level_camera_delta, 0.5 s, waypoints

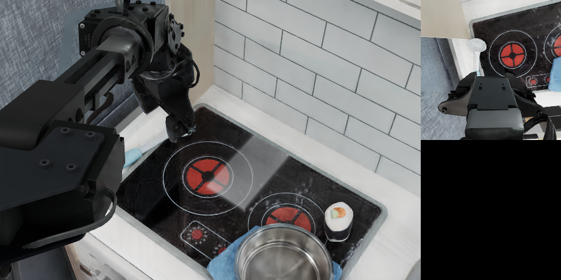R -49 498 423, 2 99 14, 66 9 -75, 44. Camera 596, 0 79 62, 100 0 0

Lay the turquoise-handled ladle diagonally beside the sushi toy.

R485543532487507503499
